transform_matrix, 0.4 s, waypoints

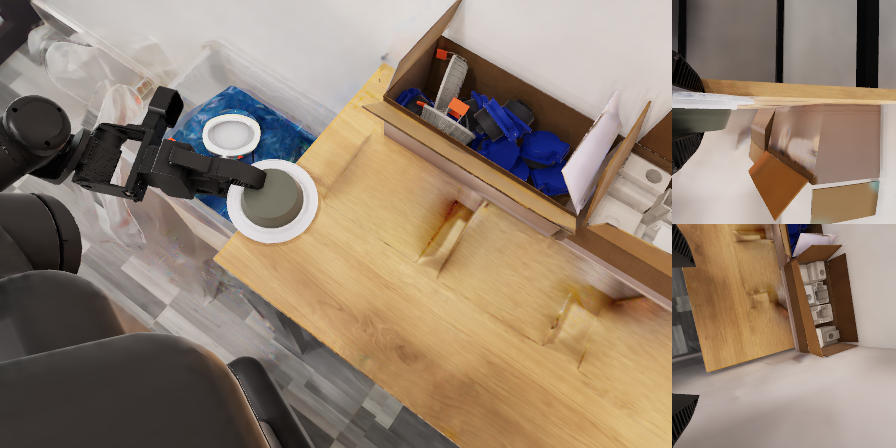R 264 -229 447, 57 9 -81, 15 -99 0, 94. L 247 317 10, 71 -70 -1, 0 -1 100, 30. Camera 167 -4 674, 20 30 -93, 83 -55 0
right matrix: 0.805 0.150 0.574 0.264 0.123 -0.989 0.085 -0.229 0.581 0.002 -0.814 0.447; gripper: 0.094
left matrix: 0.704 0.003 0.710 0.247 0.710 -0.008 -0.704 0.317 0.004 1.000 -0.008 0.010; gripper: 0.030

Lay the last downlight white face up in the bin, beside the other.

left matrix: 0.708 0.004 0.706 0.246 0.706 -0.009 -0.708 0.317 0.004 1.000 -0.009 0.016; gripper: 0.000
